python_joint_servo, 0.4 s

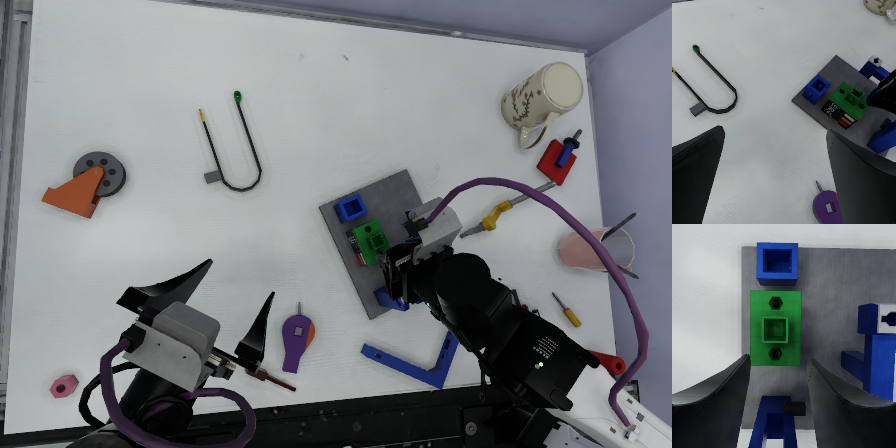R joints 45 93 69 -23 15 16, 320 -31 126, 64 29 -71, 41 -91 0, 41. L joints -7 44 40 -8 22 -7, 284 205 252, 86 -48 -19, -45 -87 19, 76. Camera 297 199 700, 12 -23 -97, -2 -97 23
right.servo_j([0.790, 1.629, 1.197, -0.393, 0.255, 0.271])
right.gripper.move(0.041)
left.servo_j([-0.120, 0.770, 0.698, -0.145, 0.384, -0.114])
left.gripper.move(0.076)

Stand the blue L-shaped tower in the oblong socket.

right.servo_j([0.798, 1.608, 1.194, -0.416, 0.256, 0.285])
right.gripper.move(0.042)
left.gripper.move(0.077)
